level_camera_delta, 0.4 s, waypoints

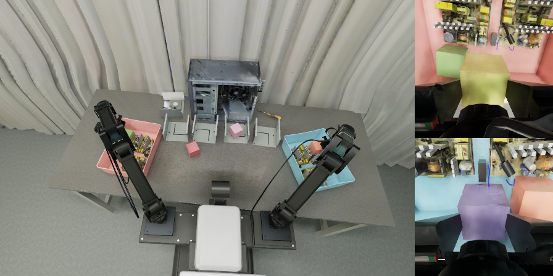R 646 1065 520, 19 98 3, -20 1 98, 53. L -475 996 605, -12 99 2, -15 0 -99, 53. Camera 1146, 0 86 51, 100 0 0

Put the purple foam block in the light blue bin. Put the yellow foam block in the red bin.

R501522502501499499459 L480578493499498502460
